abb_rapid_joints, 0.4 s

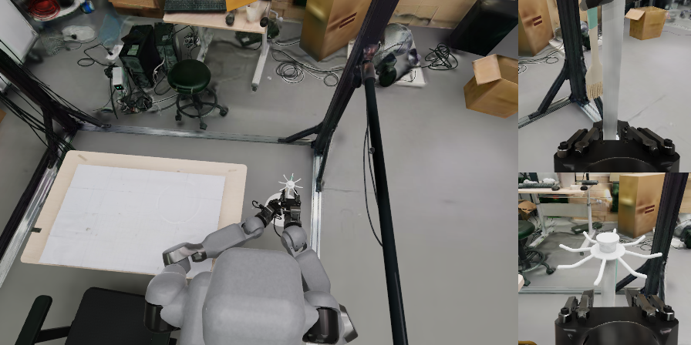R joints -70 67 8 115 31 -32 30, 518 -158 78, 88 4 -47, 5 -100 0, 44. L joints 38 -78 36 -75 -35 13 -18, 518 -160 -77, 68 -54 -50, -62 -78 0, 19. Camera 49 -30 1287, 41 2 -91, 8 -100 2
T_ROB_R: MoveAbsJ [-70.4,66.9,8.2,115.2,30.6,-31.8,30.5], vmax, fine, tool0;
T_ROB_R: g_MoveTo 44.1;
T_ROB_L: MoveAbsJ [38.4,-77.7,36.4,-74.8,-35.4,12.6,-17.9], vmax, fine, tool0;
T_ROB_L: g_MoveTo 18.7;

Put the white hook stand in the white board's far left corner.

T_ROB_R: MoveAbsJ [-72.2,66.4,8.5,116.9,30.7,-31.9,30.9], vmax, fine, tool0;
T_ROB_R: g_MoveTo 43.9;
T_ROB_L: MoveAbsJ [38.4,-77.7,36.4,-74.9,-35.3,12.2,-17.8], vmax, fine, tool0;
T_ROB_L: g_MoveTo 0.0;
